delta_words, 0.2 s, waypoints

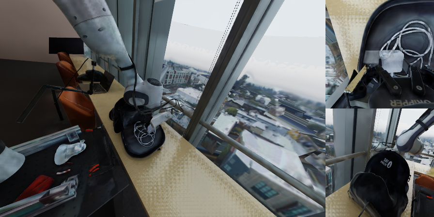R 3 438 484, 5 98 22, -73 18 -66, 56. Camera 522, 11 49 87, 98 -21 0

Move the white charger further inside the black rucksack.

R right 0 tipaway 0 close 34
